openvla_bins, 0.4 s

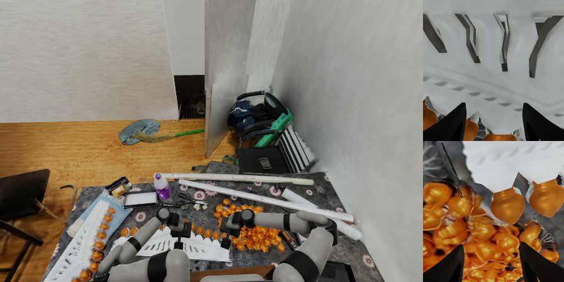R 96 479 1055, -1 69 73, -94 -25 23, 48. L -154 505 1078, -1 70 72, -100 -3 2, 48. Camera 1213, 1 -69 -73

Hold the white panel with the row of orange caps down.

121 133 133 128 116 113 135 128 131 130 128 128 128 135
